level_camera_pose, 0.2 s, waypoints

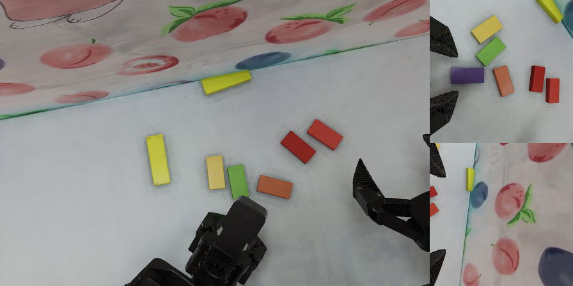R 237 757 152, -30 55 78, 94 2 35, 95. L 40 952 38, 25 89 39, 85 -1 -53, 50. Camera 1011, 0 98 19, 100 0 0
R559689288470555578594502535095 L510738260525589539585499447050

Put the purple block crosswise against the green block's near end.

L512739260525589538584499446049
